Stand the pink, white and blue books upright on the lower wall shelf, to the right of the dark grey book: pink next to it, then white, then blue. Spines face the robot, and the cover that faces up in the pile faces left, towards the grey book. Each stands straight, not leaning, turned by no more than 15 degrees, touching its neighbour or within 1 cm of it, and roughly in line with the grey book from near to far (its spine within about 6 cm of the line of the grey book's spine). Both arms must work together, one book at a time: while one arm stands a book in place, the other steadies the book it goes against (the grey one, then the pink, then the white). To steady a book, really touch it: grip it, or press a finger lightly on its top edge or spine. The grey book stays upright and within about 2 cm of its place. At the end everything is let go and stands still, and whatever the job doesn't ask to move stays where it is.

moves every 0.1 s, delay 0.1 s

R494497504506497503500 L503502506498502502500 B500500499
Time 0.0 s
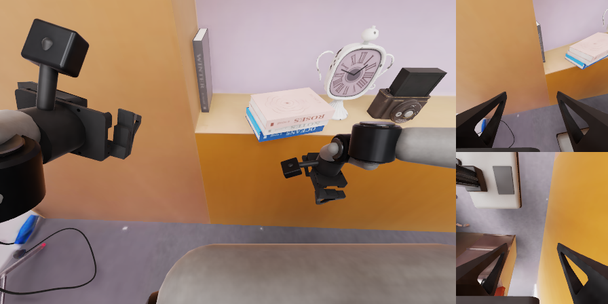C546 R561616324501600502499498600089e616530269 L451547317504538592595526485089e431538194

R486493508512494506500 L509504512495504505500
R482490509515492508500 L511506517492506507488
R482490510515492508500e500488490 L512507518491506508489
R483490510515493508495e499486491 L513506519491506508488
R483487513516493508495 L514507519491507508493
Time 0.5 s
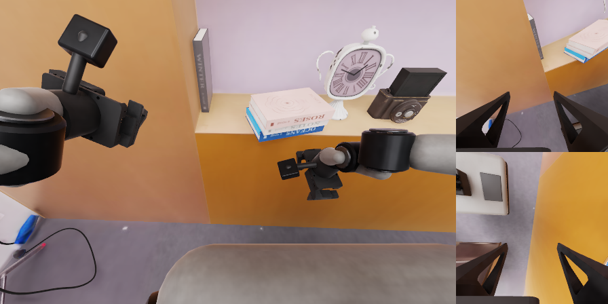C546 R554614326488597521490478597088e617528265 L454548324506547588591534476076e428522203

R484485516518493507495 L513507519491507508489
R481488510516492508500 L515508519491507508493
R480490507515491508500e498493496 L516509519491507508489
R482490509516492508500e496492499 L516509519491507507493
R483485516517492507495 L515509518490507507489e503479537
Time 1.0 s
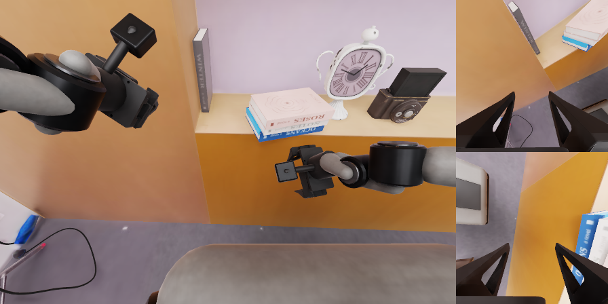C546 R545609331470584545484449584082e617525261 L459550336505559580581544462056e429502221

R479483516518491508495 L516509518490507507493e504482537
R480488510516492508500 L513514517489507507490
R482492508515492508500 L512514516489507508493
R480491508515492508500e496504510 L515508518491507508489
R480490508515492508500e495504513 L516508518491507508493
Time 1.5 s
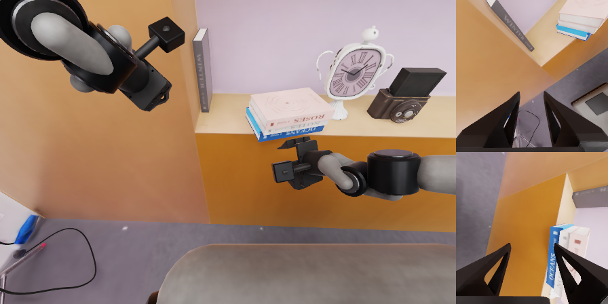C546 R538602337455565561482426565077e617526262 L463552345505570571572547449040e432494236

R478485511517491508494 L515510517490507508489
R478483512518491508494 L515509517490507508493
R479487510516491509495 L515509517491507507489
R479489508515491509500 L515510517491507507493
R480489508516492508500 L514510517490506508489
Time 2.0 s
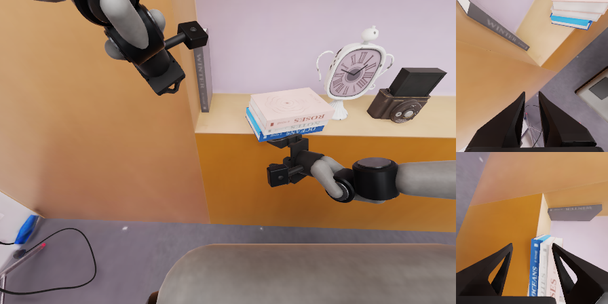C546 R529597342439539569485409539070e615531268 L467554355501580561560548436022e438489251

R479489507515492508500 L515509517490506508493
R485492504509494506500e502523504 L513508509494505504500
R488493504508495505495e504525500 L511508507495504503496
R489498500507495505495 L509507508494504504500
R489499500507495505500 L511506509494504504500
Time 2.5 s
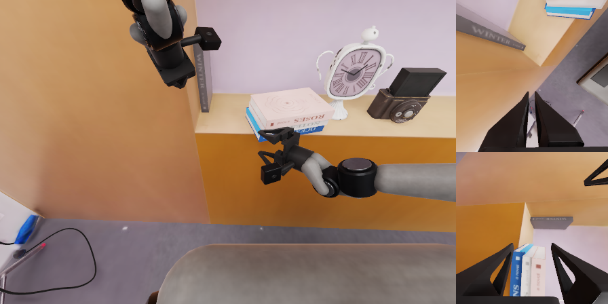C546 R522592346429518568492402517066e615541272 L470556362496585552550547427008e445488262

R490495502506496504500 L511506505495503503500
R492496500505496504500 L508506503496502502494
R492496499504496504500e501520497 L507505502496502501494
R492496500504497504500 L507504502496502501500
R491498498504497503500 L507504502497502502500
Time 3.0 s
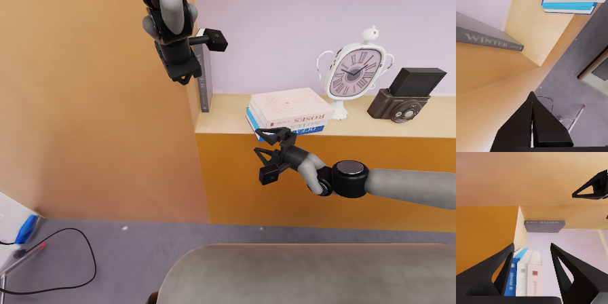C546 R519590348425507566496400507065e616550272 L472557365494588548545545423000e449488267

R491496500505497503500 L507505502497502502500
R493495502505497503500 L507505502496502501500
R495498500502497503500 L506505501497501500500
R498499499e501512496 L506504499
Re501509496 L505504498
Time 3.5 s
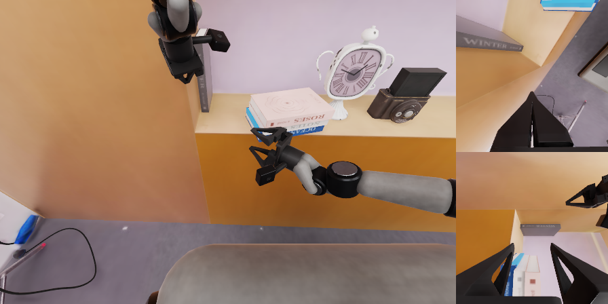C546 R517589348423501563500400502065e615555272 L473558367492589546542545421000e451488269

R497501496 L505503498
R498502497 L505503498
R498501498 L504503498
R498500498 L502502498
R498500498 L501502499
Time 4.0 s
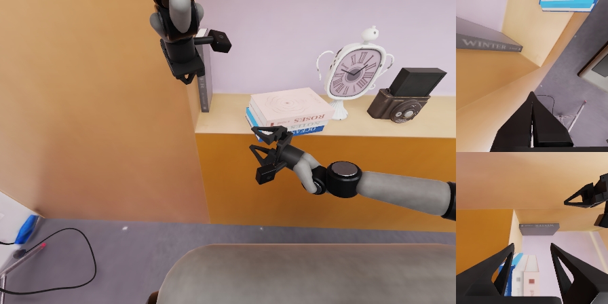C546 R517589348423500563501400501065e615557271 L474558367492589545542544421000e451488270

R498500498
R498500498
R498500498
R499500499
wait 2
B502501494
B505502488
B507503484
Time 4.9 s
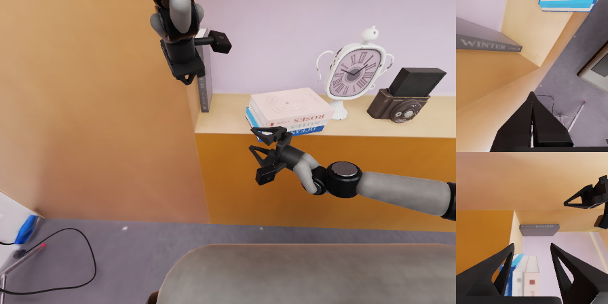C546 R516589348422500563501400501065e615557271 L474558367492589545541544420000e451488270

B508504481
B509504481
B509504481
B509504481
B509504482
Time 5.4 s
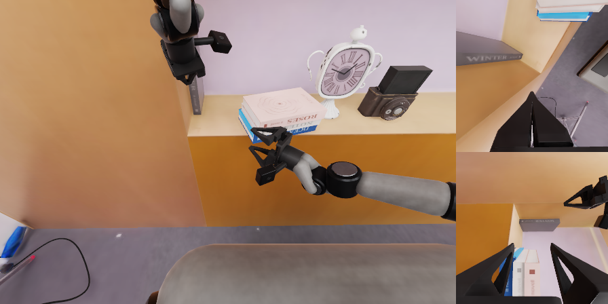C546 R514584348423500563501400501065e613553270 L472553368493589545541544420000e448483271

B509505482
B509505482
B508505481
B508504481
B508504481
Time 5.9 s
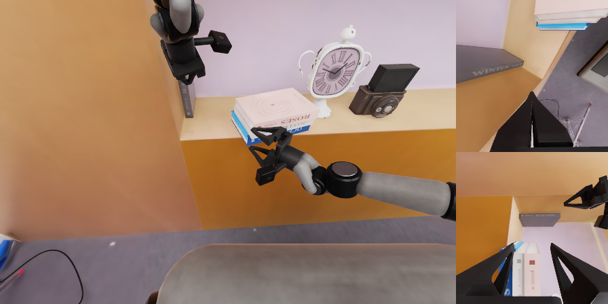C545 R516588349424500564501400501065e614557270 L474558369493589545540544419000e449487273

B509504481
B509504481
B509504482
B509505482
B509505482
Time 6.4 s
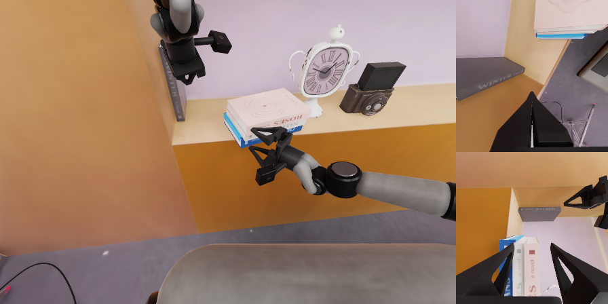C546 R517587348423500564501400501065e615555269 L475556368493589545540544420000e450486271

B509505481
B508504481
B508504481
B508504481
B509505481
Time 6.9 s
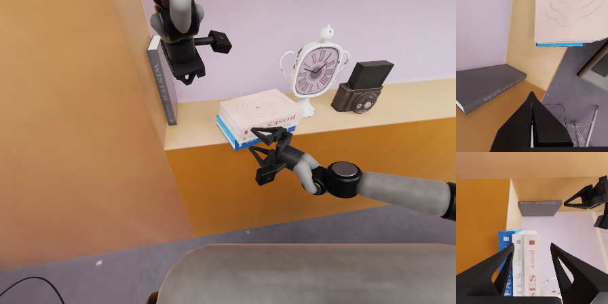C546 R518588349423500563501400501065e616557272 L475558369493589545541544420000e451488272

B509505481
B509505482
B509504482
B509504482
B509504481
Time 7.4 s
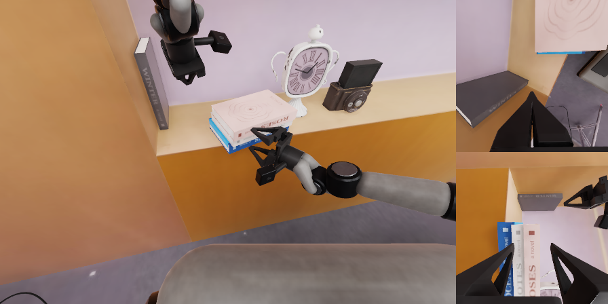C545 R519584349422500563501400501065e618553272 L477553369492589545541544420000e454483271

B508505481
B508505481
B508505481
B508504481
B509504482
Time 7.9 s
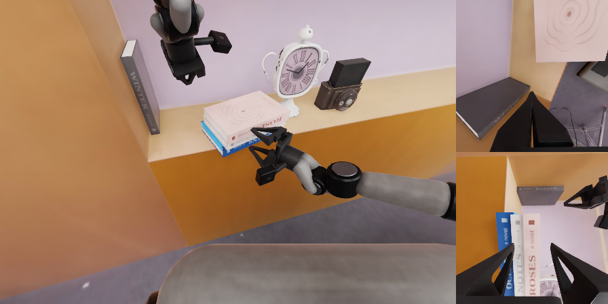C545 R514585348422500563501400501065e613553271 L472554368492589545541544420000e449484271

B509504482
B509504481
B509505481
B508505481
B508505481
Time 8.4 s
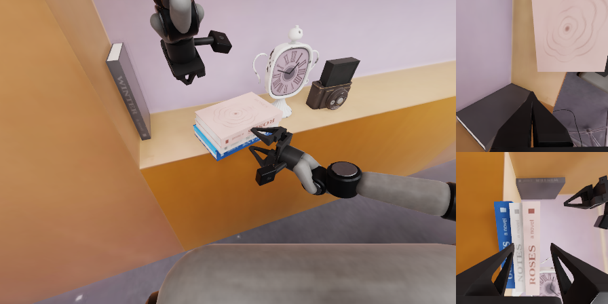C546 R514587346423500564501400501065e612556267 L472556366493589545540544420000e447486269

B508505482
B508504482
B509504482
B509504481
B509504481
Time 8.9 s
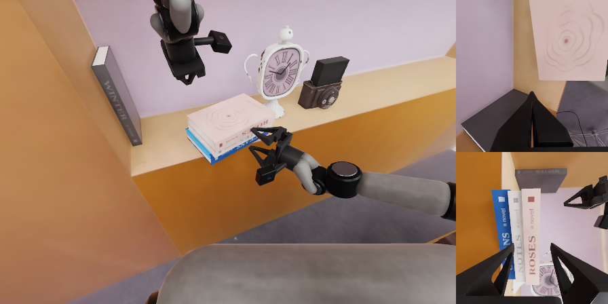C545 R516585349423500563501400501065e614553271 L474554369493589545541544420000e449484272

B509504481
B506503487
B504502493
hold
hold
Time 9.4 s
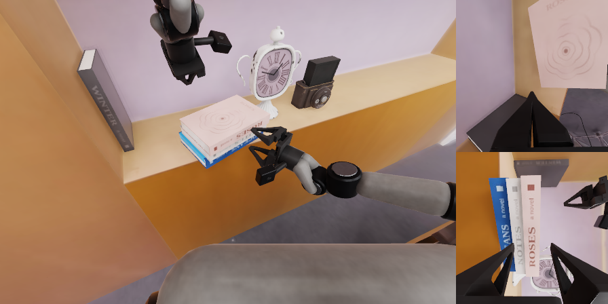C545 R517589348422500563501400501065e616558271 L475558368493589545541544420000e452488271

hold
hold
R493500504 L503510510499501499500
R487500508501500499500 L505520521498501497500
R488500508 L506522520498501497500
R497500506e498518496 L507522519498502497500
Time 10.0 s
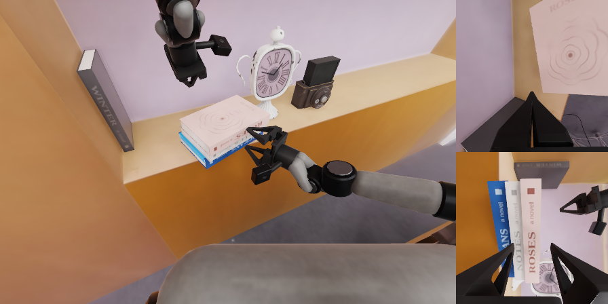C545 R514589349421501562500400501065e615560272 L476563372494590543543541419000e453491276

R502501504e500517492 L509522525499503497500
R499505497 L508525528498502497500
R499507496 L507520516498502497500
L508520515499502497500
Re500509494 L508522521499502497500
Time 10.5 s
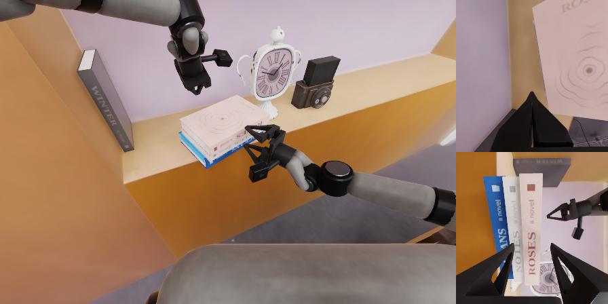C545 R514589351422500563500400501065e615565271 L478574383499592540543537417000e456499287

Re500511493 L507525521498502497500
R500503498 L506530511
R499504497 L505529507
L506527502
L506524498
